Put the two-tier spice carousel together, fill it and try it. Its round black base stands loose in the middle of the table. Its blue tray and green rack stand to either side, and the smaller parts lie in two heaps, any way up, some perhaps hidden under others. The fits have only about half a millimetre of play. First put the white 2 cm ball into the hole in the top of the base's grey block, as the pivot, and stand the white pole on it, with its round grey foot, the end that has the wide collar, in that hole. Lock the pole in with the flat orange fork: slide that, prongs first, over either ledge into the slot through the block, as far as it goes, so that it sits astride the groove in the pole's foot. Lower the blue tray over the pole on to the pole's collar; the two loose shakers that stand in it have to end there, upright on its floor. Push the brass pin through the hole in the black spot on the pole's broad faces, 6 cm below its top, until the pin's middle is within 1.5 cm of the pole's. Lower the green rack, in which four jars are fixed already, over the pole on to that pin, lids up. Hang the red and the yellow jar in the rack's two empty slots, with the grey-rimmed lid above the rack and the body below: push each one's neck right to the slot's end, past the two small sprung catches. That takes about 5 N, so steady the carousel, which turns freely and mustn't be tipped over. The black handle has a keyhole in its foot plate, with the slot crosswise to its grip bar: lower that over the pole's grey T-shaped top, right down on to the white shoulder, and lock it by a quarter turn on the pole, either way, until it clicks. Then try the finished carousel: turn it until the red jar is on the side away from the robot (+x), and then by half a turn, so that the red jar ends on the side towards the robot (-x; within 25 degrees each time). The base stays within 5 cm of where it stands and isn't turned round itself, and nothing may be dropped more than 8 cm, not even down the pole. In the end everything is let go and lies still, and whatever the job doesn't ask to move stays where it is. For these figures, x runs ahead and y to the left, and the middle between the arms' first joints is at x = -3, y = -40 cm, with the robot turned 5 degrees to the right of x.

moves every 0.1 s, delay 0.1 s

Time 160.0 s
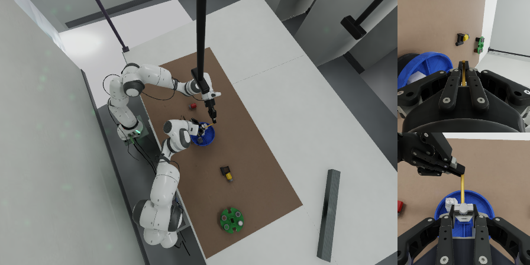C572 R509803356554579529547500412031e458724224 L531810367526546415521412458007e402736406

R500502501
R500502501
R500502501
R500502501 L502500500500499500493
R500502501 L502501500499499501493
R500502501 L500501498
R500502501 L498501497
R500502501 L498500497
R500502501 L498499497
R500502501 L499498497
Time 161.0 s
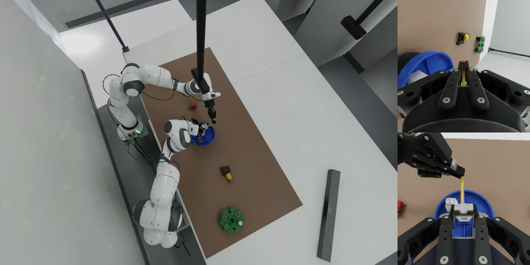C572 R509803356554579529547500412031e458724224 L530811367526547415521412458007e401736406

R500502501 L499497497
R500502501 L500497498
R500502501 L501497498
R500502501 L501497498
